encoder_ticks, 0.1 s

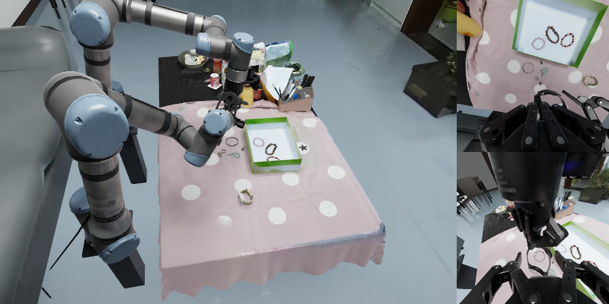R joints -58 -100 -126 1 120 -15, 494 7 219, 26 75 -61, 88 -44 -17, 76. L joints -103 -104 -88 -87 88 -25, 497 41 218, -17 0 -98, 20 -98 -4, 4. Camera 337 -904 996, 12 68 -72, 99 -17 0
1382,912,615,2059,3418,1880,76,880,860,1046,1055,3046,1768,4

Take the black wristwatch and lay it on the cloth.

1383,908,618,2061,3417,1881,38,880,860,1046,1055,3046,1768,0
